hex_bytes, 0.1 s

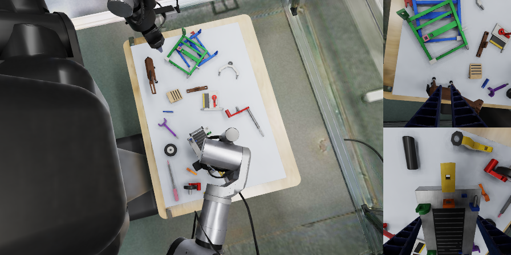R 76 900 42, 1 100 -2, -86 0 -51, 92. L -117 841 442, 27 96 -7, 49 -20 -85, 17. Camera 995, 0 99 17, 100 0 0

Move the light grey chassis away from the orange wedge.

7DC7F97F87EF8008FC837800800800800800800D63
